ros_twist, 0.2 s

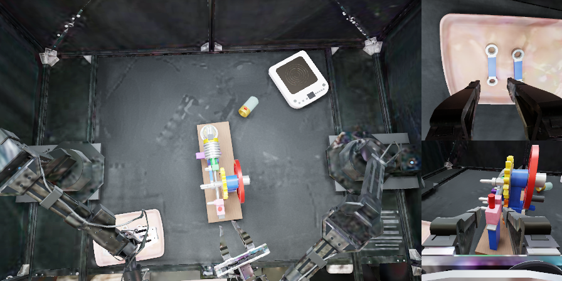R -188 -22 153, 91 35 -22, 35 -93 -5, 29. L -212 249 60, 0 1 -100, -21 98 1, 31. Camera -158 24 1053, 23 -1 -97, -4 -100 0

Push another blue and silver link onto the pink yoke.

right_twist: {linear: {x: 0.000, y: 0.000, z: 0.000}, angular: {x: 0.00, y: 0.00, z: 0.00}}
right_gripper: {position: 0.030}
left_twist: {linear: {x: -0.002, y: 0.000, z: -0.039}, angular: {x: 0.00, y: 0.00, z: 0.00}}
left_gripper: {position: 0.030}
